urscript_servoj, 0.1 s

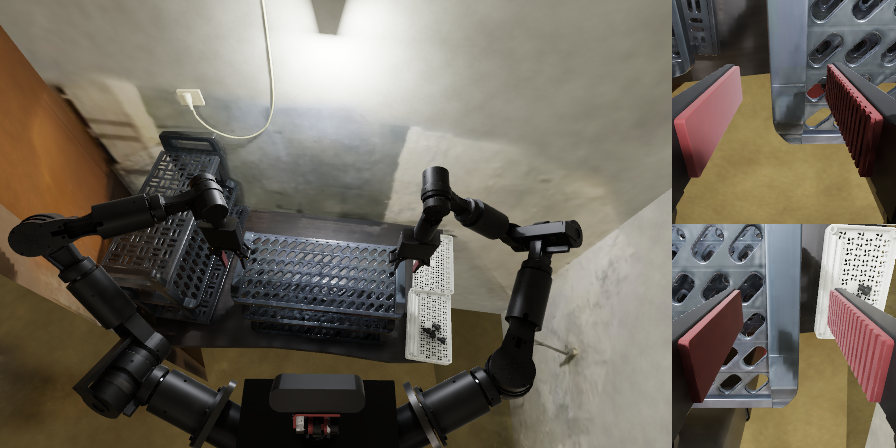R joints -2 40 52 -105 103 122 89, 356 -250 481, 6 -1 -100, -9 -100 0, 51. L joints -70 36 47 -108 -139 83 -57, 368 275 468, -8 1 -100, -10 -100 0, 51. Camera -93 -11 1461, 52 -2 -85, 0 -100 3
servoj([-0.0400, 0.7025, 0.9115, -1.8413, 1.7962, 2.1345, 1.5575]) # right
rq_move(102) # right
servoj([-1.2196, 0.6343, 0.8142, -1.8824, -2.4324, 1.4419, -0.9944]) # left
rq_move(102) # left

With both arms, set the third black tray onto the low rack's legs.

halt
